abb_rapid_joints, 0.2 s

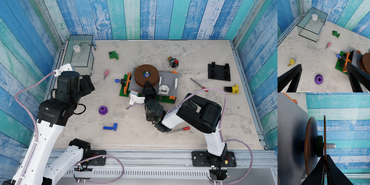R joints 60 116 43 73 54 -90, 336 6 136, 99 11 -1, 1 -1 100, 3. L joints -17 45 60 -51 -20 -31, 249 292 288, 82 10 -56, 29 -92 26, 76. Camera -177 29 949, 49 2 -87, 2 -100 -2
T_ROB_R: MoveAbsJ [59.9,116.1,42.9,73.1,53.7,-89.8], vmax, fine, tool0;
T_ROB_R: g_MoveTo 3.3;
T_ROB_L: MoveAbsJ [-17.2,45.0,60.0,-51.3,-20.0,-31.0], vmax, fine, tool0;
T_ROB_L: g_MoveTo 76.1;

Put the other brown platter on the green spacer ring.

T_ROB_R: MoveAbsJ [60.1,116.1,42.0,74.1,53.9,-90.5], vmax, fine, tool0;
T_ROB_R: g_MoveTo 0.0;
T_ROB_L: g_MoveTo 76.6;
